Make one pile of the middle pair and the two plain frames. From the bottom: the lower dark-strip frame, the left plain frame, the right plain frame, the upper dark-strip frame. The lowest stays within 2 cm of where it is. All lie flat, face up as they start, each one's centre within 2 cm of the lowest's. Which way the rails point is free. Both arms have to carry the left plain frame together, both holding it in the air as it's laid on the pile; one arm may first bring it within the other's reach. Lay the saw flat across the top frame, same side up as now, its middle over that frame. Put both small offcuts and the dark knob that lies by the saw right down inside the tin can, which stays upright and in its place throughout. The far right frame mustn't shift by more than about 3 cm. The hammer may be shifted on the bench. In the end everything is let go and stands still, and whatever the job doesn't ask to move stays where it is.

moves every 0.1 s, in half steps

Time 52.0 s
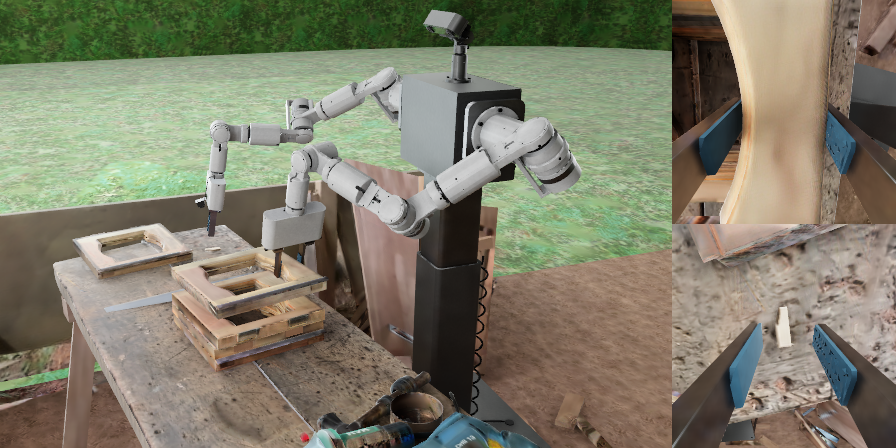C520 R399714812485599496476500597039e474636840 L471694688487597522585499553055e534633632

R503506499 Le495492496
hold
hold
hold
hold
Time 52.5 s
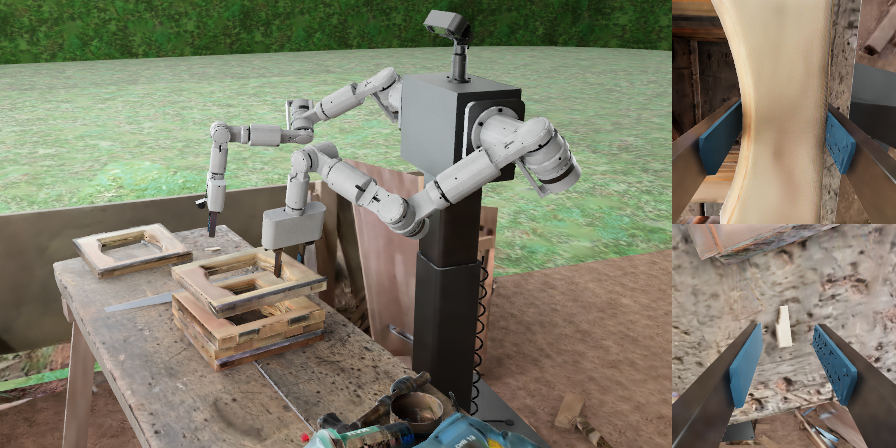C520 R399714811485599496476500597039e475637840 L470694688487597522585499552055e534633632

hold
hold
R501520498500496500500 L500518500
R503542499500494500500 L500538500
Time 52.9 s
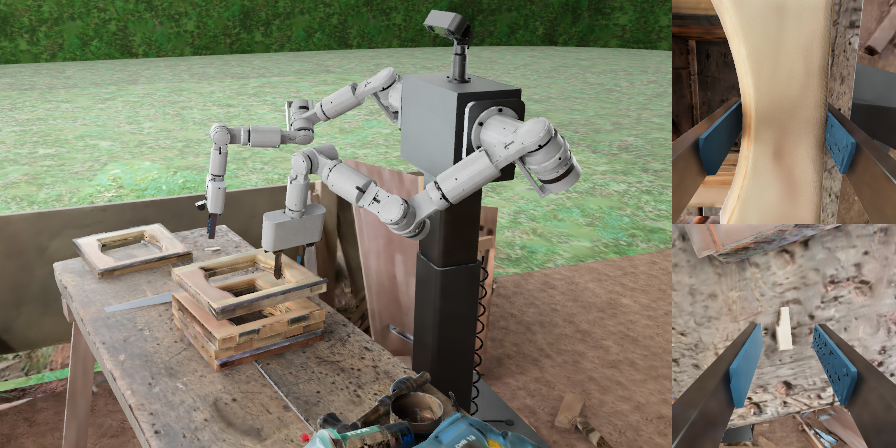C520 R399716811485599496475500597039e475637839 L470695688487597522585499553055e534633632

R503550499 L501538498
R503550499 L501532498
R501534498 L500526500
R500520500 L502522501
